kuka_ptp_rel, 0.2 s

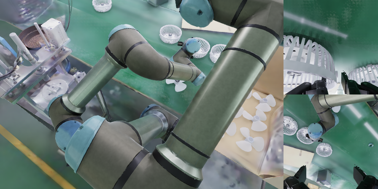R joints 54 -128 101 -95 -70 -39, 379 -229 514, 60 -1 -80, -13 98 -11, 87. L joints 32 -34 73 -168 -56 -34, 702 -358 49, 75 -14 -64, 19 98 1, 31. Camera -210 -40 864, 53 -1 -85, 0 -100 1

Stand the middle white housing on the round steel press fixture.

L: PTP_REL {A1 0.00, A2 -0.07, A3 -0.02, A4 0.14, A5 0.02, A6 0.03}
L: GRIP(0.0)
